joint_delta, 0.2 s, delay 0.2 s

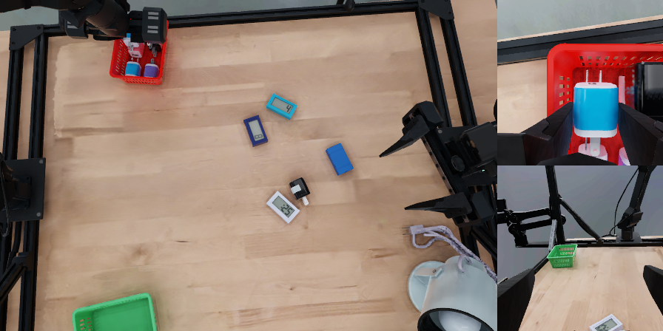R joints 16 1 2 1 -1 3, -58 -226 220, -25 97 2, 96 25 -8, 80. L joints 49 108 74 -41 -9 -32, 313 219 62, 28 -4 -96, -14 -99 0, 30. Camera -129 1 722, 21 -2 -98, -8 -100 0

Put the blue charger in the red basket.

L500499498501500500515
